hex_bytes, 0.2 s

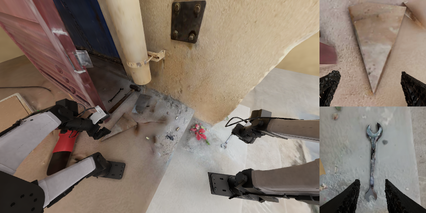R 472 602 187, 17 97 18, 68 1 -73, 40. L -345 482 209, 25 93 28, 73 0 -68, 94. Camera 865, -4 81 58, 100 5 0

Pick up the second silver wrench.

7FD8048327EC7E58169377DA80481B7F180E81C000
